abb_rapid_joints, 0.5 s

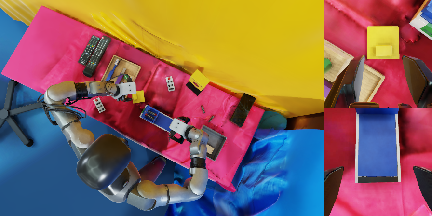R joints -62 -54 59 13 24 5 65, 269 -83 62, -11 60 -79, 99 16 -1, 81. L joints -78 90 -88 -19 -79 32 -8, 260 171 66, 33 -36 -87, -71 -70 2, 44. Camera 184 -74 1131, 11 8 -99, 62 -78 0
T_ROB_R: MoveAbsJ [-62.3,-54.1,58.6,12.6,24.0,5.2,64.7], vmax, fine, tool0;
T_ROB_R: g_MoveTo 80.8;
T_ROB_L: MoveAbsJ [-78.4,89.8,-88.1,-19.5,-79.5,32.1,-7.5], vmax, fine, tool0;
T_ROB_L: g_MoveTo 44.4;

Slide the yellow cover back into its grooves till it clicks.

T_ROB_R: MoveAbsJ [-61.3,-50.5,59.8,15.3,21.7,4.8,62.8], vmax, fine, tool0;
T_ROB_R: g_MoveTo 81.7;
T_ROB_L: g_MoveTo 44.5;
